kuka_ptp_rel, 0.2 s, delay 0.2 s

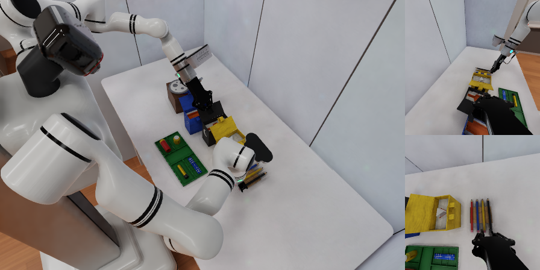R joints 27 96 -112 -79 -133 -67 206, 381 -215 39, 25 17 -95, 2 -99 -17, 21. L joints -46 -89 122 71 87 50 -136, 417 23 161, 21 -64 -74, -95 -32 0, 0. Camera 66 -501 847, 31 52 -80, 85 -52 0

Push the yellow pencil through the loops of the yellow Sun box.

R: PTP_REL {A1 0.27, A2 1.07, A3 -0.37, A4 2.01, A5 -0.53, A6 1.32, A7 -0.58}
R: GRIP(20.2)
